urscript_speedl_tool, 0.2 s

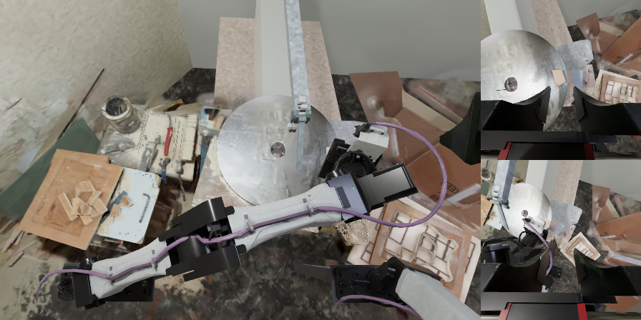R 360 415 183, -16 75 64, 97 0 25, 54. L 250 660 215, 20 60 78, 96 3 -27, 50. Camera 1135, 1 95 31, 100 -1 0

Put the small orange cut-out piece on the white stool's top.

speedl(in_tool([0.000, 0.000, 0.000, 0.00, 0.00, 0.00]), a=5) # right
rq_move(98) # right
speedl(in_tool([0.000, -0.004, 0.038, 0.00, 0.00, 0.00]), a=5) # left
rq_move(105) # left
